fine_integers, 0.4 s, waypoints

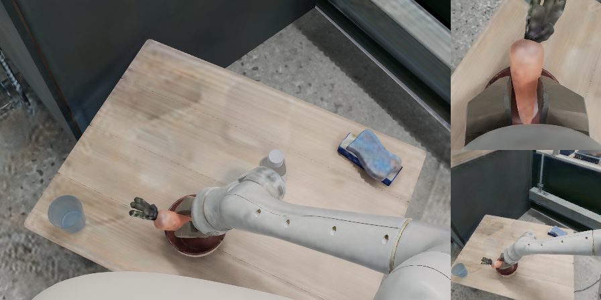R 468 134 96, 5 55 -84, 98 13 15, 28. Camera 105 -13 1272, 42 6 -90, 13 -99 0
46831,13376,9636,-17570,-20943,-6759,2809

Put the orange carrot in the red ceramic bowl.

46627,13424,8840,-17548,-20973,-6731,0
